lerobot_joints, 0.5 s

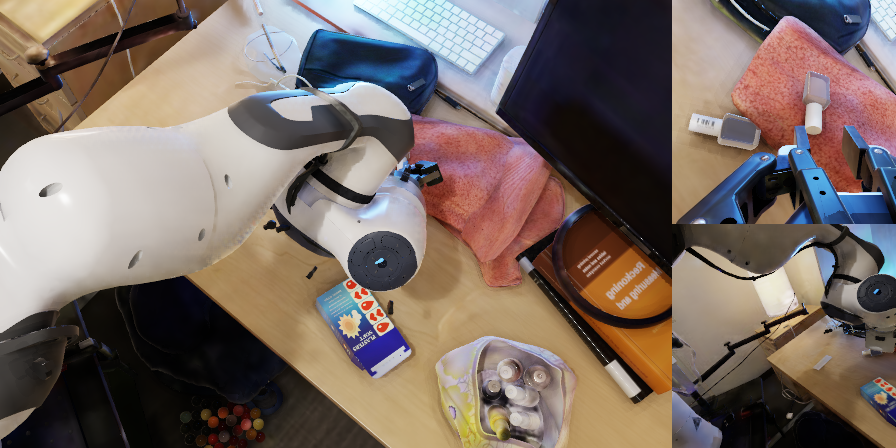R joints -20 41 24 -104 66 157 31, 723 80 108, 45 56 -70, 89 -25 37, 31. Camera 423 -293 923, 20 38 -90, 89 -46 0
{"j1.pos": -19.9, "j2.pos": 40.9, "j3.pos": 23.7, "j4.pos": -104.3, "j5.pos": 66.5, "j6.pos": 156.6, "j7.pos": 31.2, "grip.pos": 35}

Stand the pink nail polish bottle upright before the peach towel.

{"j1.pos": -20.5, "j2.pos": 44.8, "j3.pos": 24.4, "j4.pos": -101.0, "j5.pos": 69.6, "j6.pos": 156.0, "j7.pos": 33.6, "grip.pos": 36}
